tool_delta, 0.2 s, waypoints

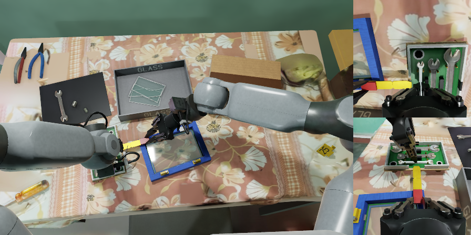R -102 877 305, -64 74 -18, -28 0 96, 20. L -216 879 269, -8 96 26, -96 0 -27, 5. Camera 916, 0 91 41, 100 0 0

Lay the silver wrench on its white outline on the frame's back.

R500500500500500500480 L499500500500500499515
